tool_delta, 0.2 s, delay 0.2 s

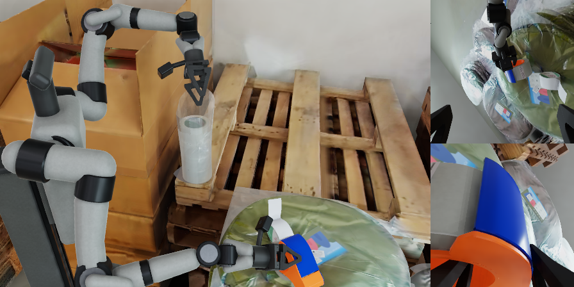R 212 920 759, 91 35 22, 41 -73 -55, 47. L -44 567 1043, 15 69 -70, -14 72 68, 89. Camera 1053, 0 57 82, 100 0 0

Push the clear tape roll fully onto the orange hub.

R497495506500500500456 L500500500500500500501
